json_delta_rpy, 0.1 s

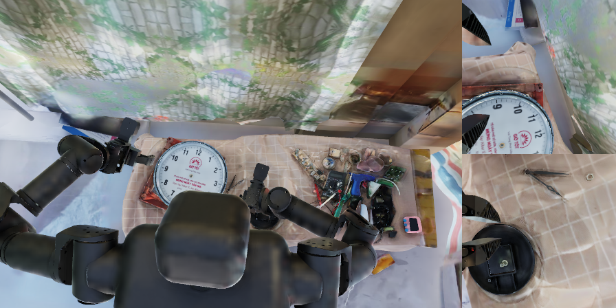R 251 -120 46, -1 0 -100, -25 -97 0, 24. L 406 297 176, 38 -15 -91, -36 -93 0, 94. Camera 2 -45 1420, 32 1 -95, 6 -100 1

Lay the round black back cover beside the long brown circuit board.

{"right": {"position": {"x": 0.7, "y": 1.2, "z": -3.0}}}
